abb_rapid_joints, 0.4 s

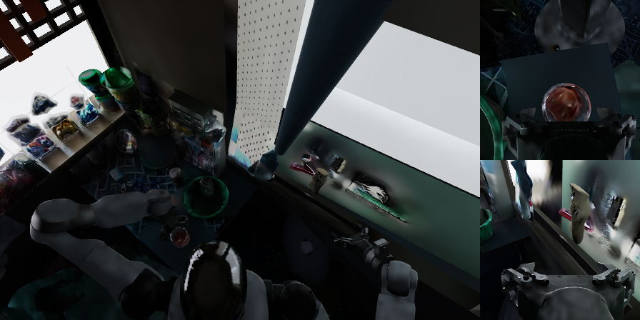R joints -143 48 112 121 54 -31 -50, 299 -462 294, 75 31 -58, 38 -92 0, 102. L joints 124 32 -58 -121 -13 3 54, 297 235 92, -12 -13 -99, -71 71 -1, 101. Camera -83 -44 1375, 53 0 -85, 4 -100 2
T_ROB_R: MoveAbsJ [-142.5,47.9,111.6,121.2,53.8,-31.4,-50.1], vmax, fine, tool0;
T_ROB_R: g_MoveTo 101.8;
T_ROB_L: MoveAbsJ [123.5,31.5,-58.0,-120.9,-13.3,3.4,53.5], vmax, fine, tool0;
T_ROB_L: g_MoveTo 101.2;

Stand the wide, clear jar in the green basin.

T_ROB_L: MoveAbsJ [126.8,32.8,-57.9,-119.7,-12.4,3.8,51.1], vmax, fine, tool0;
T_ROB_L: g_MoveTo 101.8;
